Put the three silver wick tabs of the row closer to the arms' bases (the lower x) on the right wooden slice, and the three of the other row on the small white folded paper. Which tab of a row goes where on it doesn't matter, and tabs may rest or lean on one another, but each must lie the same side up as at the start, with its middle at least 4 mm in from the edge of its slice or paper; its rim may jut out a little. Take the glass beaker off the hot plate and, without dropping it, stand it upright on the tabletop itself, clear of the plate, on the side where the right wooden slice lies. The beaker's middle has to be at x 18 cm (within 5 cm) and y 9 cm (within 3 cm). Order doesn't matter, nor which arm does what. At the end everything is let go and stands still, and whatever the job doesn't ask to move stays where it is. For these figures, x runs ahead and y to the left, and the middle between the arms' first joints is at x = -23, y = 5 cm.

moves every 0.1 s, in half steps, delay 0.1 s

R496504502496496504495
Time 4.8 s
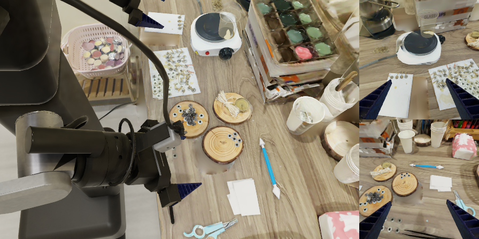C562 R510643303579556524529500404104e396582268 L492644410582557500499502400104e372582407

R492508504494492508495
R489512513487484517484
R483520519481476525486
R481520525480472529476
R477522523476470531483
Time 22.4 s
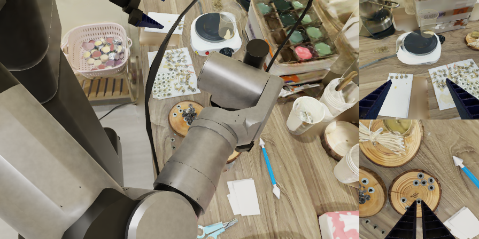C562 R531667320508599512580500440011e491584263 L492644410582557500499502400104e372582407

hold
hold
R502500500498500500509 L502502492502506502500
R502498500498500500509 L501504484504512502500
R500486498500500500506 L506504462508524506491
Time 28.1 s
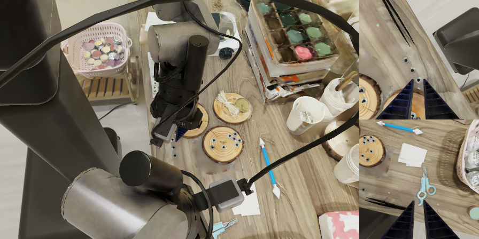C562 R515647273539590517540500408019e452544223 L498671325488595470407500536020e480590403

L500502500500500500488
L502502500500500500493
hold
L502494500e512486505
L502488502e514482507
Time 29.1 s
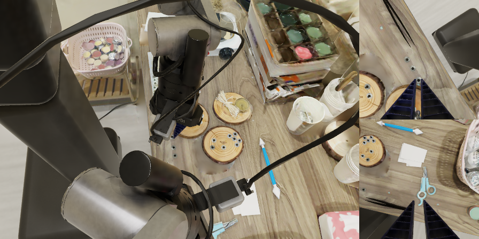C562 R515647273539590517540500408019e452544223 L498667326488595470407500537011e482587404

hold
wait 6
L499492512
L497482524500496500500
L495474550498492500500
L490470567498490500500
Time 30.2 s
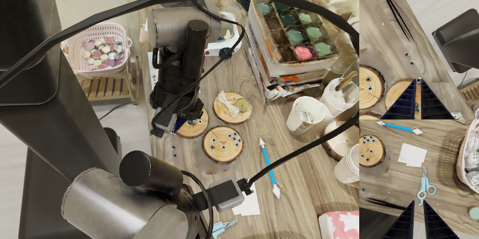C562 R515647273539590517540500408019e452544223 L498663331489595469406500533011e482586411

L489482581500488500500
L487492579500488500500
L487500585500488500500
L487500583498488500500
L487502583498486500500
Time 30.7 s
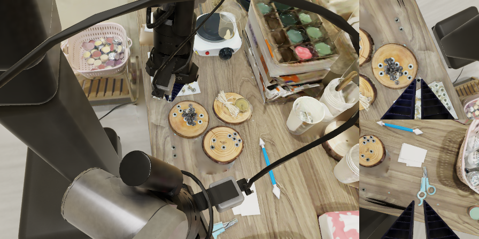C562 R515647273539590517540500408019e452544223 L496660353493595469403500522011e475583432

L487502583500486500500
L487500583500488500500
L487500583498486500500
L487502585498486500500e439482562
L487502585500488500500e439480556
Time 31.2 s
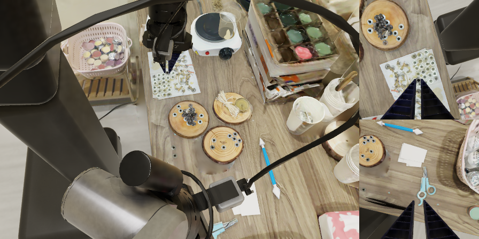C562 R515647273539590517540500408019e452544223 L494660375497595468400501510011e463577450

L487502583500488502500
L487500583500486502500
L489502585500486500500
L487502585500488500500
L487502587500486500500
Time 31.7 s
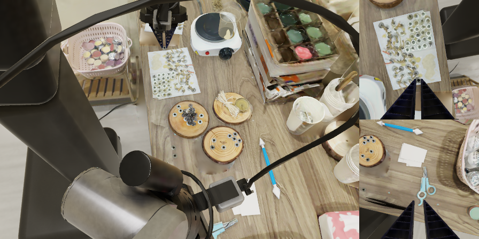C562 R515647273539590517540500408019e452544223 L491660397501595468400500498011e449568462

L489502587500486500500
L489504589500486500500
L489506589500486500500
L489516587500488502500
L489526583502490502500
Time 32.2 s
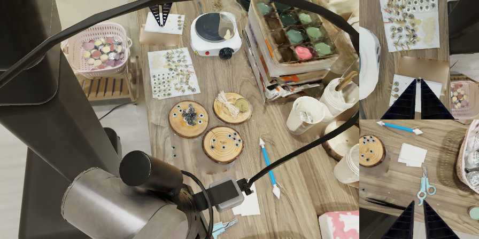C562 R515647273539590517540500408019e452544223 L489661418504594467401500487011e440558468

L493534560
L494540538
L495536514
L492530504
L496518500
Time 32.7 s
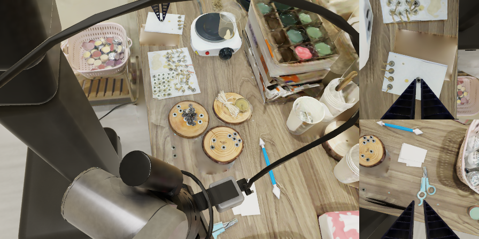C562 R515647273539590517540500408019e452544223 L488668427505595468401500484011e438559468

L496510500
L496504500
L496504498
L496504498
L496504498
L496502500
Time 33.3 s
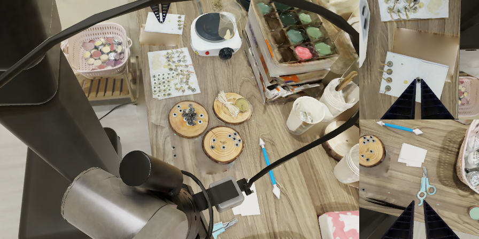C562 R515647273539590517540500408019e452544223 L488669427505595468401500484011e438560468

L498502500
hold
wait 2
L500500500500500500514
L500498500500500500509
L500482498500500500505
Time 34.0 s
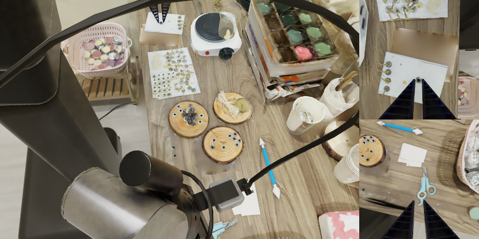C562 R515647273539590517540500408019e452544223 L488670427505595468401500485021e438559468

L502468494
L508450457500502498500
L514438423
L515456387498506498500
L519482371500506498500
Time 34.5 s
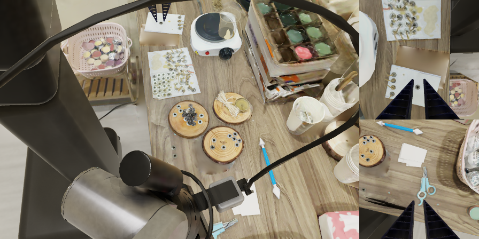C562 R515647273539590517540500408019e452544223 L489660415505595469401500485021e441560466

L516494357498506500500
L516494363498506500500
L516494365500506498500
L514496365500506498500
L514496365500506500500
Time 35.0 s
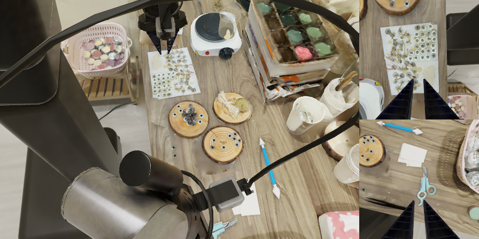C562 R515647273539590517540500408019e452544223 L492659379504595468401500489021e456578452

L516498369
L518498369500504500500e558556390
L517498371e549548385
L519498371500502500500
L519498371502504498500
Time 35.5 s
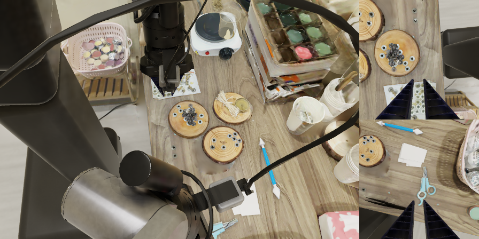C562 R515647273539590517540500408019e452544223 L496659344502595468400499492021e471591426

L517510383
L516520393502502500500
L512538427
L509548455
L505544486
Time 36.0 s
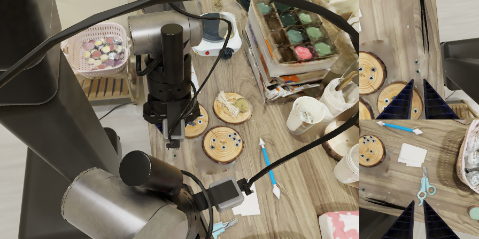C562 R515647273539590517540500408019e452544223 L499666321502595468400500494021e477593403

L500532496
L500520502e510490501
L500512502e516486503
L506506506
L504506504
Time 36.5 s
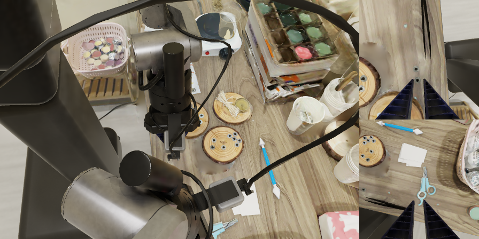C562 R515647273539590517540500408019e452544223 L499671320502595469400500494021e477592400

L502502502
hold
hold
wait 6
L502502502500500500487
L502502502500500500487
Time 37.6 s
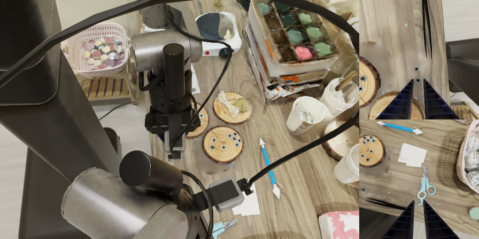C562 R515647273539590517540500408019e452544223 L499671320502595469400500493015e477592401

L502502502500500500494
hold
L502494502e514484505
L502486502e518480505
L502476500
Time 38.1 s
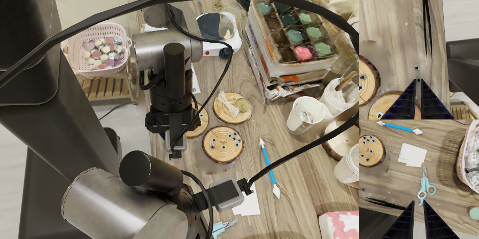C562 R515647273539590517540500408019e452544223 L500670321502595469400500493011e479591401

L496470494
L498480494
L500490492
L500496494
L498496494
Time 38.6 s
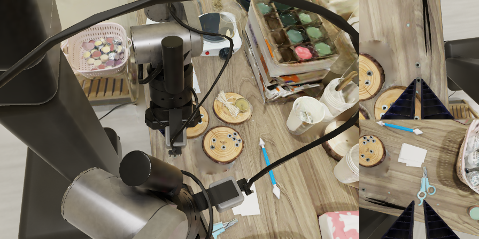C562 R515647273539590517540500408019e452544223 L499667321502595469400500493011e480589402

L498494494
L498494494
L500496494
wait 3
L499490510
L497482524
L495474552
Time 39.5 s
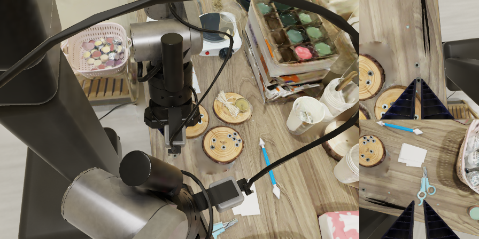C562 R515647273539590517540500408019e452544223 L499665322502595469400500493011e480588406

L490470571
L489482583
L487492585
L485500587
L485500585
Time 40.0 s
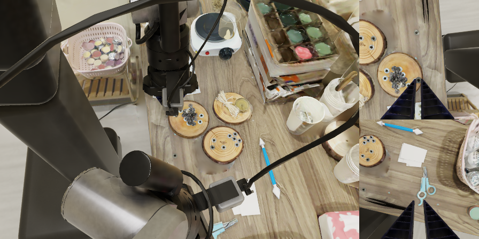C562 R515647273539590517540500408019e452544223 L497661343502595469400500493011e477585424

L487500585
L487500585
L487500587
L487500587
L487500587
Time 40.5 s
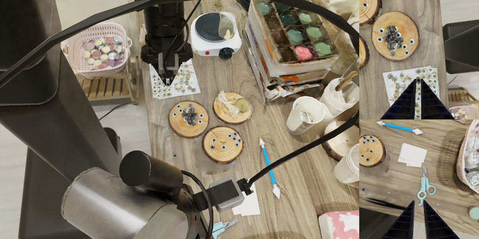C562 R515647273539590517540500408019e452544223 L495660365502595469400500493011e468580444

L487502585e447474561
L487502587e445472557
L485502587
L487500587
L487500587
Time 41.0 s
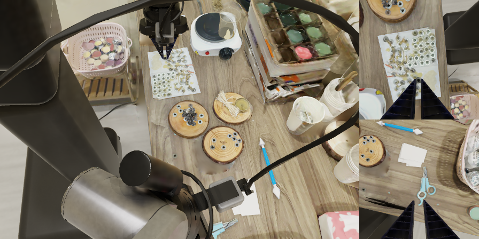C562 R515647273539590517540500408019e452544223 L492660388502595468400500494011e456571458

L489502589
L487502591
L489504591
L489504591
L489514589
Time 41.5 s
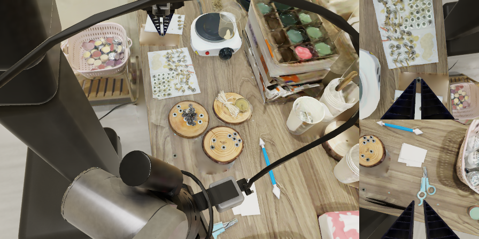C562 R515647273539590517540500408019e452544223 L489660409502595468400500494011e446560466

L489524585
L491534561
L492540541
L493536516
L492530508
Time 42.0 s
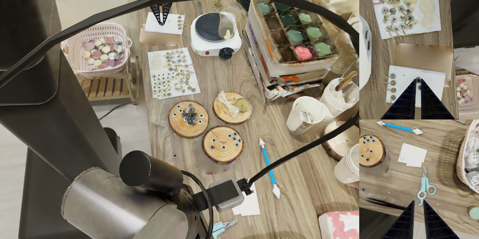C562 R515647273539590517540500408019e452544223 L488668422502595469400500493011e442557468

L496518502
L494508502
L496502502
L496502502
L496502500
L496502500
L496502502
hold
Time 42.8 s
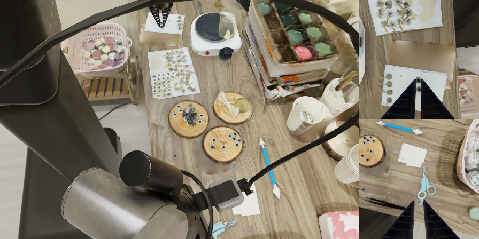C562 R515647273539590517540500408019e452544223 L488670422502595469400500493011e442559467

hold
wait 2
L500500500500500500509
L500500500500500500509
L500484498500500500506
L500468494
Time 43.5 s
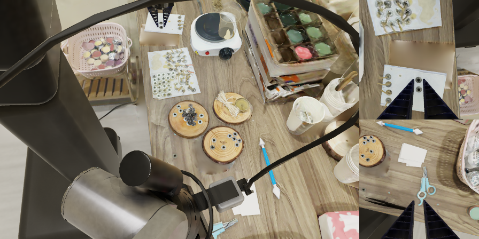C562 R515647273539590517540500408019e452544223 L487669423502595469400500493019e443559467

L507450455
L515438419
L519456383
L520482365496504496500
L518494355494504498500
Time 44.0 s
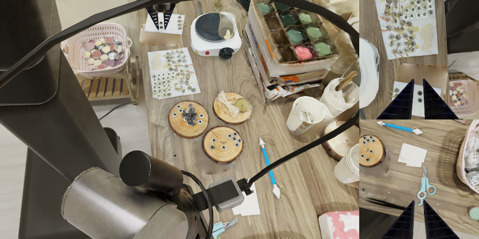C562 R515647273539590517540500408019e452544223 L490660402502595469400500492019e449562464

L516496363
L518496363
L518496363
L518496363496502498500
L518498365e552564401
